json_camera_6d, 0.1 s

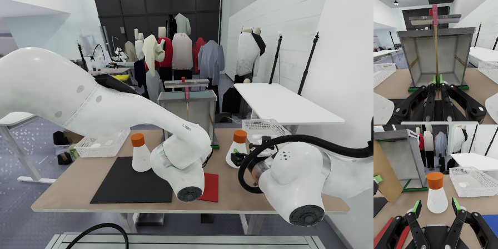R 246 109 659, -1 -26 97, 100 -5 0, 81. L 9 47 730, 0 -42 91, 100 -3 -1, 5. Camera 547, -4 -88 -47
{"right": {"position": [0.246, 0.109, 0.659], "rotation": [-0.046, -0.965, -0.259, 0.999, -0.048, 0.001], "gripper": 0.081}, "left": {"position": [0.009, 0.047, 0.730], "rotation": [-0.033, -0.905, -0.424, 0.999, -0.030, -0.012], "gripper": 0.005}}

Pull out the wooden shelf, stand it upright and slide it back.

{"right": {"position": [0.246, 0.109, 0.659], "rotation": [-0.047, -0.965, -0.260, 0.999, -0.049, 0.002], "gripper": 0.081}, "left": {"position": [0.010, 0.044, 0.738], "rotation": [-0.033, -0.882, -0.471, 0.999, -0.031, -0.012], "gripper": 0.000}}
